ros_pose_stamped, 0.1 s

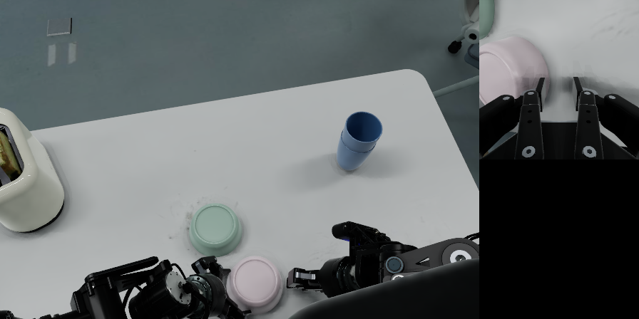R 252 -97 28, 23 42 -88, -24 -85 -47, 34. L 264 26 14, 12 -48 -87, 97 24 0, 87. Camera 87 60 914, 46 -10 -88, -21 -98 0
right_pose: {position: {x: 0.2515, y: -0.0968, z: 0.0281}, orientation: {x: -0.958, y: 0.148, z: -0.082, w: 0.233}}
right_gripper: {position: 0.0342}
left_pose: {position: {x: 0.2638, y: 0.0262, z: 0.0138}, orientation: {x: 0.596, y: 0.761, z: -0.158, w: 0.201}}
left_gripper: {position: 0.0870}

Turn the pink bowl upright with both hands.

right_pose: {position: {x: 0.2527, y: -0.0857, z: 0.0247}, orientation: {x: -0.958, y: 0.148, z: -0.080, w: 0.233}}
right_gripper: {position: 0.0331}
left_pose: {position: {x: 0.2649, y: 0.0219, z: 0.0116}, orientation: {x: 0.595, y: 0.762, z: -0.159, w: 0.201}}
left_gripper: {position: 0.0874}
